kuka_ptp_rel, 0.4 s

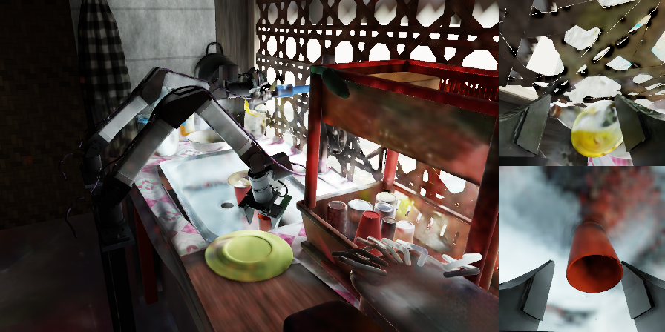R joints -12 130 81 -25 -16 -38, 434 -280 -69, 32 21 -92, 48 -88 -3, 87. L joints -1 141 122 18 -7 51, 717 248 233, 99 10 -1, 5 -62 -78, 86. Camera -86 -1213 550, 42 83 -37, 89 -45 0

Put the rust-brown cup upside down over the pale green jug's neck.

R: PTP_REL {A1 -0.06, A2 0.25, A3 0.43, A4 -0.28, A5 -0.05, A6 0.06}
R: GRIP(83.5)
L: PTP_REL {A1 -0.21, A2 -8.36, A3 -9.38, A4 4.69, A5 -0.22, A6 -0.26}
L: GRIP(86.6)
